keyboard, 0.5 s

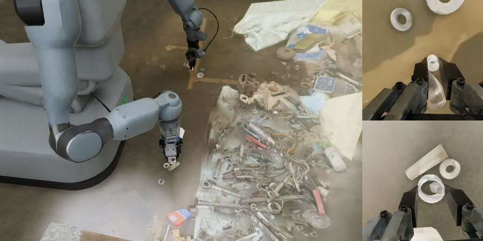R -49 981 773, 1 100 0, -100 1 -10, 34. L 53 983 1441, 0 100 0, -69 0 -72, 15. Camera 1000, -1 70 71, 100 1 0

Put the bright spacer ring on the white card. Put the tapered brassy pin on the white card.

R> a1 r34 x11 L> d1 r40 x10
